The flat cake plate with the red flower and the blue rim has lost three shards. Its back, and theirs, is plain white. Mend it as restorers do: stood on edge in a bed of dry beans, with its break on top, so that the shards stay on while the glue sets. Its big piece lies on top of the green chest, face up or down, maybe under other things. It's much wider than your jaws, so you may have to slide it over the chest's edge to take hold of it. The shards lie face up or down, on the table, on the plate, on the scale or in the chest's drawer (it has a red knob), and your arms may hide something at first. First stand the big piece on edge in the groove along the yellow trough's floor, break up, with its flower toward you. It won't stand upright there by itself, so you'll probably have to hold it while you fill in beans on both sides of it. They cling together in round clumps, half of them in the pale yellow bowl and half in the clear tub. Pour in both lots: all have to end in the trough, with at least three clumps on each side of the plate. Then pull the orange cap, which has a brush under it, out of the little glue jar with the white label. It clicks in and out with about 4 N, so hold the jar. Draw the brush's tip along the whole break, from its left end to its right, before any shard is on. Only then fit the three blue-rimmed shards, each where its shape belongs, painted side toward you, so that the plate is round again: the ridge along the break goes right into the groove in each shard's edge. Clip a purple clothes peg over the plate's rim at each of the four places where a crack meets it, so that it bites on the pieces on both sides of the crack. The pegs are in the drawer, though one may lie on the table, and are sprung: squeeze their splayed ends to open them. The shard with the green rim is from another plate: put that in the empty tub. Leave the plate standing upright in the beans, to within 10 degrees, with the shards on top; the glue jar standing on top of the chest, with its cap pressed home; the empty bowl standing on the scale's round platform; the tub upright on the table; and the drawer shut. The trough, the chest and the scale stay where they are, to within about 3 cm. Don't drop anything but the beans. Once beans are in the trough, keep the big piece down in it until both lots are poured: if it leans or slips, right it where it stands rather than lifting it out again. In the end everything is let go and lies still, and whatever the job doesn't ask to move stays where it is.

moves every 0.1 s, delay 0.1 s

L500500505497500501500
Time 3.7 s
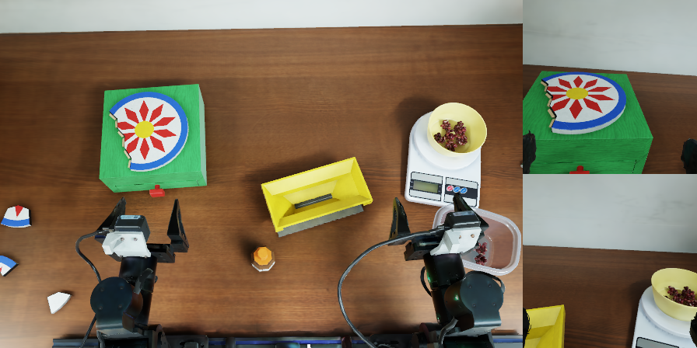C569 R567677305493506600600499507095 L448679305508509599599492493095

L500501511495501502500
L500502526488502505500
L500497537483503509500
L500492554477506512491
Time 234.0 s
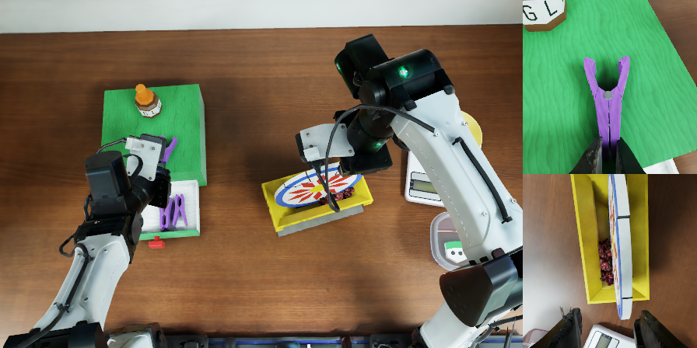C569 R533670318483599498483499599030 L446700331521566573597498474010

R543502511501509500500
R537513523500508500500
R526515523499506500500 L500493501502500500500
R516517521499503500500 L500487501504499500500
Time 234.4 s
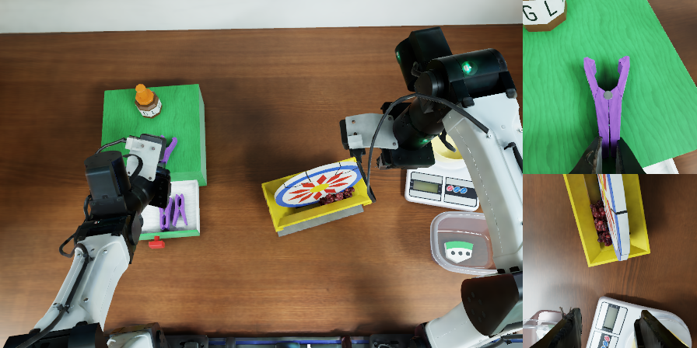C569 R549669323483599503498496600030 L446699331521566573597498474010

R506512514 L501474501505499500500
R501507508 L501465500505499499500
R499504505 L518463495498509504500
R499504505 L535460492493519508500
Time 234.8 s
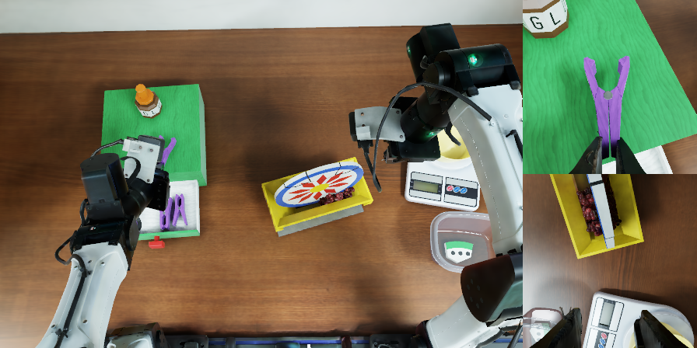C569 R551671325483599503499497600030 L447694328521566572597498474010

R499504505 L550463489489529513500
R499504505 L556466487489535517500
R499504504 L557469486489539519500
R500502503 L555476486489540520500
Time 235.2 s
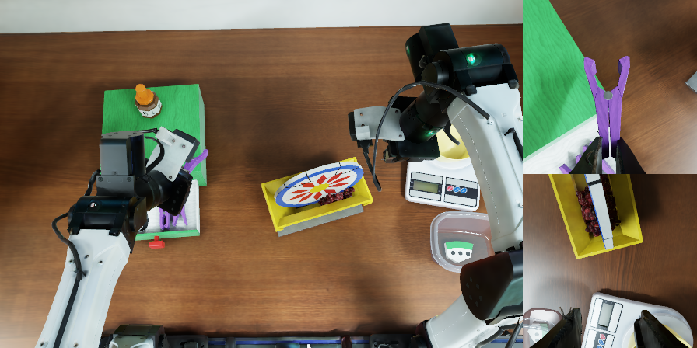C569 R551672325483599502498497600030 L464684319533581549584498446010

L554478486490542521500
L555479486490543521500
L552484490493539518500
L548490495495534515500
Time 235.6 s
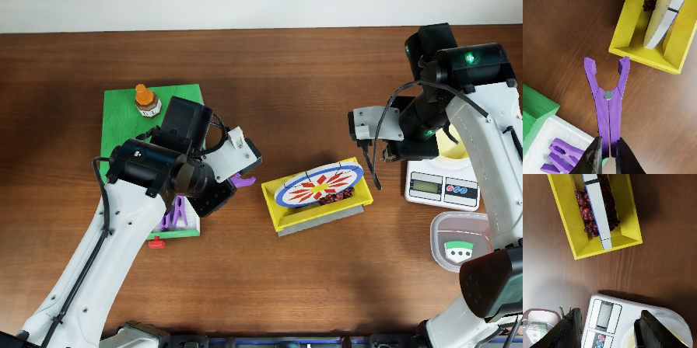C569 R551673326483599502498498600030 L482677310531594515551497414010

L534499502499521510500
L524505508502511506500
L511505508502504504500
L507502508503502503500
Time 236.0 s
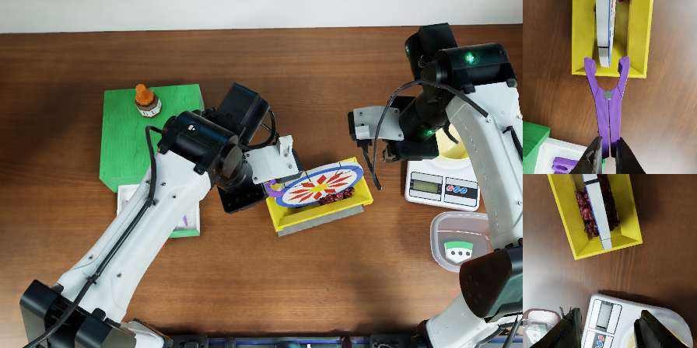C569 R551673326483599502498498600030 L493677308525597504531496405010

L505500508503502502500
L506500508503502501500
L506500508503502501500
L506500507503502501500
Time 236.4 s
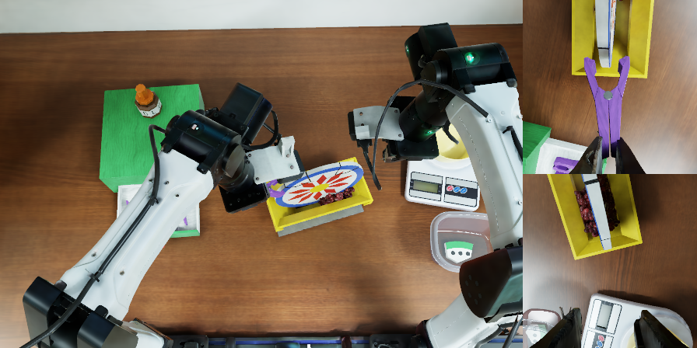C569 R551673326483599502498497600030 L493677308524597505530497405010

L504501505
L502501503
L501500502
hold
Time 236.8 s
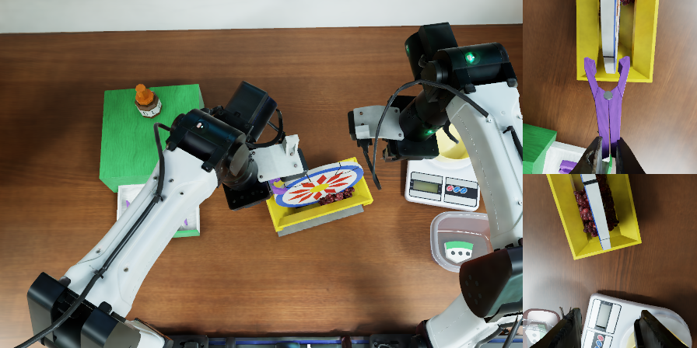C569 R551672326483599502498497600030 L494677310523597506529499404010

hold
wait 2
L503503501499500499500
L505505501498501499500
L506506501497501498500
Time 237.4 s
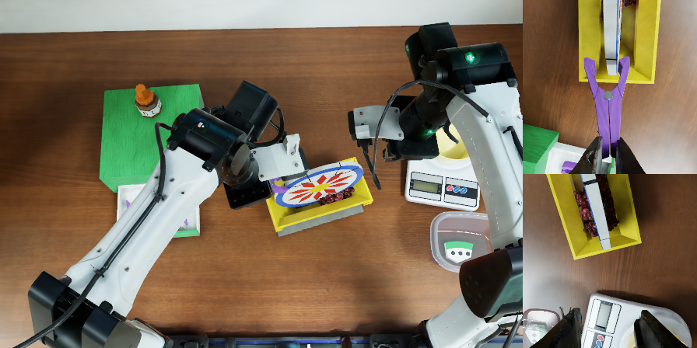C569 R551672326483599502498497600030 L494677310523597506529499404010

L508506501497501497500
L509504501497501496500
L508503499497501496500
L508503500497501496500
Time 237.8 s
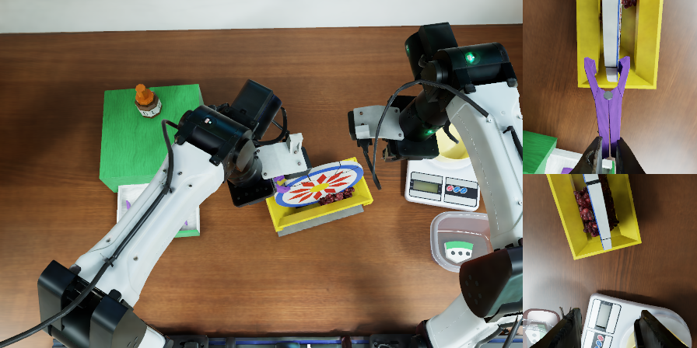C569 R551672326483599502498497600030 L496680311524597504528497404010

L508503500498501496500
L507502499498501496500
L505500498498501497500
L504500497498501498500
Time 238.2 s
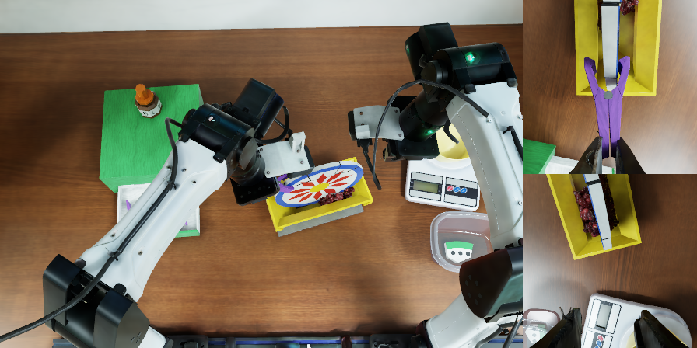C569 R551672326483599502498497600030 L497681312525597503527496404010

L503500498498500498500
L503500498498500498500
L503499497498500498500
L502499498
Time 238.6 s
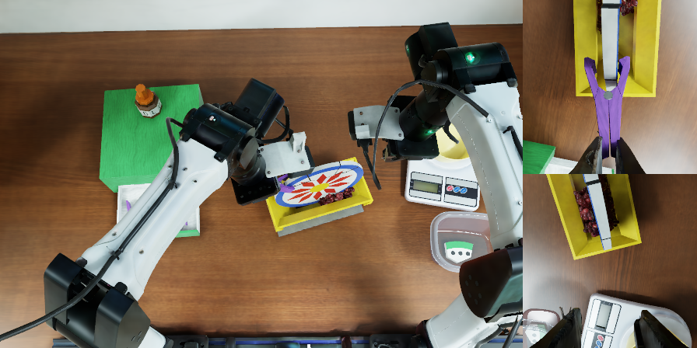C569 R551672326483599502498497600030 L498681312526597503527496404010

L502499498
hold
hold
hold
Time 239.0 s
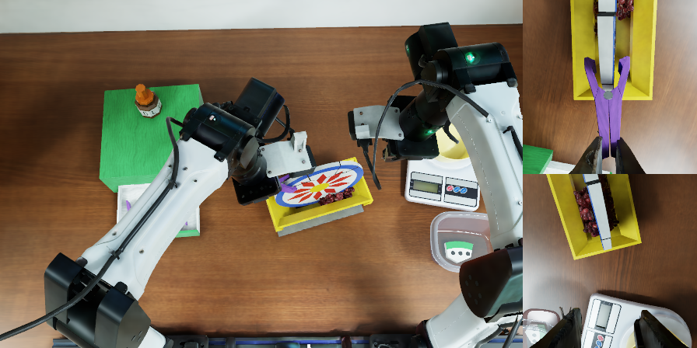C569 R551672326483599502498497600030 L498680312527596502527495404010

hold
hold
hold
hold
hold
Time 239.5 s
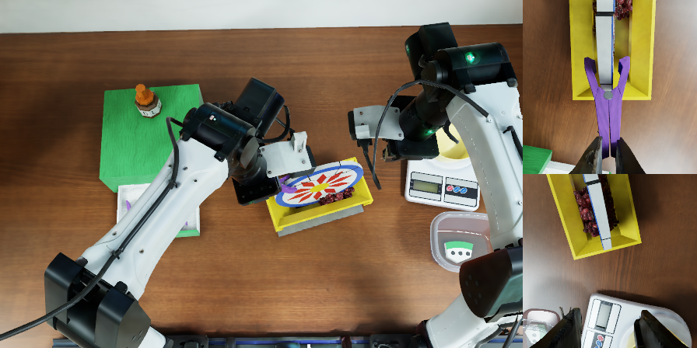C569 R551672326483599502498497600030 L498680312527596502527494404010

L499501500500500500530
L499500500500500500530
L499500500500500500514
hold
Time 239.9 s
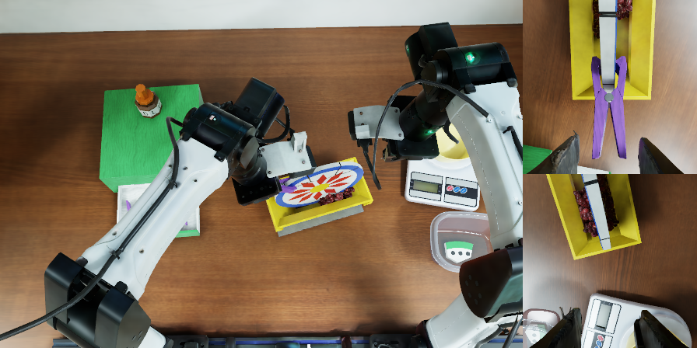C569 R551672326483599502498497600030 L498680312527596502527494404039

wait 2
L495495499502499501500
L492490498504499502500
L481480496506496502500
L470471495508494502500
L452487495509481501500
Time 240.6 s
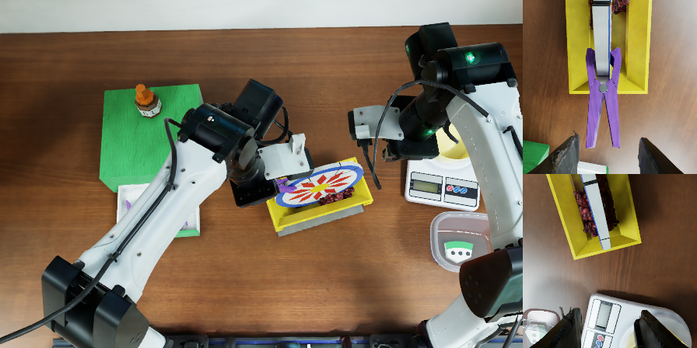C569 R551672326483599502498497600030 L496679310526597502527494404039

L437510498507468501500
L426533494503459502492
L425542493500455502492
L425543491500454501500
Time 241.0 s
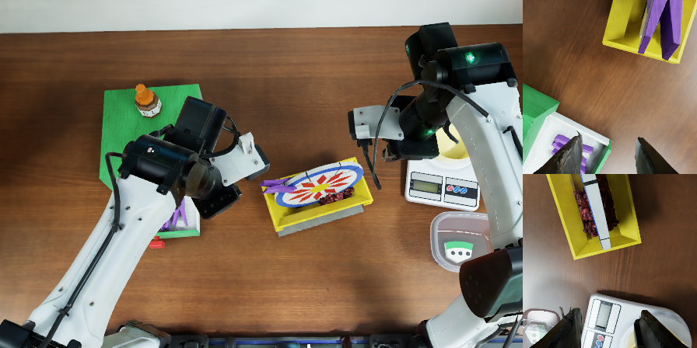C569 R551672326483599502498497600030 L478681309525595517555500417034

L426541491501454500500
L426541490502454500500
L427541489502454500500
L427542488501454500500
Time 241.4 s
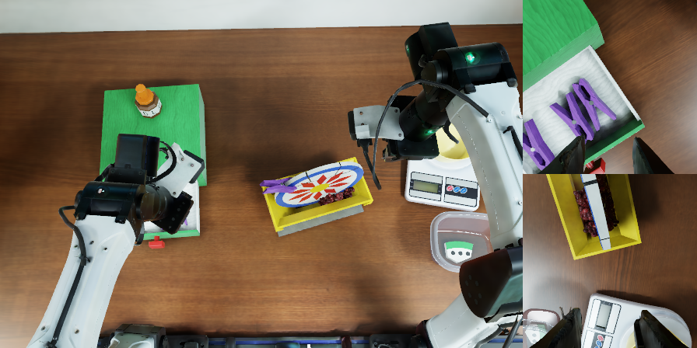C569 R551672326483599502498497600030 L455694308516594530588499453032

L427543487501455500500
L443541489500464500500
L458539490499473500500
L478533493497484500500
